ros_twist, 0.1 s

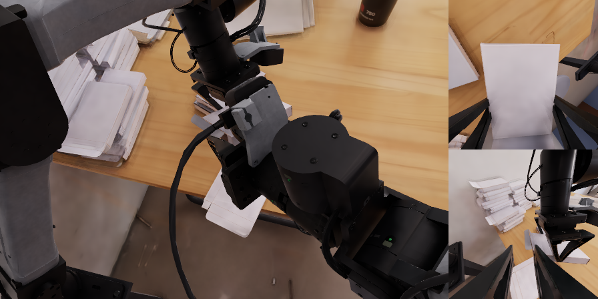R 237 73 196, 55 76 -35, 78 -61 -10, 34. L 325 73 115, -26 -34 -90, -51 -75 43, 86. Camera 40 -10 558, 43 19 -88, 23 -97 -10

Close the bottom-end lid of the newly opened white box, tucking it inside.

right_twist: {linear: {x: 0.018, y: -0.008, z: -0.003}, angular: {x: -0.06, y: -0.06, z: 0.01}}
right_gripper: {position: 0.033}
left_twist: {linear: {x: 0.000, y: 0.000, z: 0.000}, angular: {x: 0.00, y: 0.00, z: 0.00}}
left_gripper: {position: 0.083}
